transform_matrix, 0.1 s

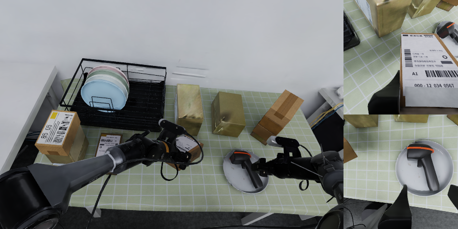R 228 -399 153, 39 16 -91, -7 -98 -21, 70. L 305 -119 142, 29 -53 -79, -66 -71 23, 78. Camera 0 4 765, 60 -16 -79, -12 -99 11
right matrix: 0.919 -0.068 0.388 0.228 -0.142 -0.976 0.164 -0.399 0.368 -0.205 -0.907 0.153; gripper: 0.070
left matrix: 0.690 -0.661 0.294 0.305 -0.456 -0.713 -0.533 -0.119 0.562 0.234 -0.793 0.142; gripper: 0.078

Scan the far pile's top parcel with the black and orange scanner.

right matrix: 0.933 0.092 0.349 0.228 0.064 -0.994 0.091 -0.420 0.355 -0.063 -0.933 0.133
left matrix: 0.516 -0.782 0.349 0.305 -0.605 -0.621 -0.498 -0.105 0.606 0.045 -0.794 0.129; gripper: 0.038
